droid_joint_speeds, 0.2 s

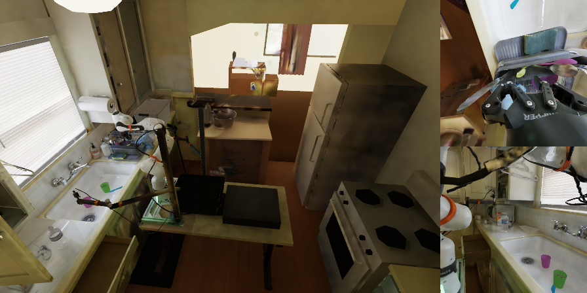R joints -103 62 94 -96 -69 91 89, 481 -446 197, 0 -13 -99, 100 -9 2, 52. Camera -690 1269 1427, 10 -81 -57, -99 -13 0

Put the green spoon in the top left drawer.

[0.00, 0.01, 0.00, -0.01, -0.01, 0.00, 0.01, 0.39]
